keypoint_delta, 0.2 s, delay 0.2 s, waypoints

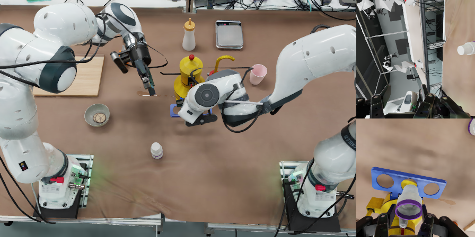R 46 986 562, -9 89 44, -98 1 -22, 50. L -104 833 521, 30 14 -94, 14 97 19, 60. Camera 1158, -1 90 44, 100 1 0

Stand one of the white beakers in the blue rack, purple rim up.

R504511496463500492540499510 L500500500498500500499500500
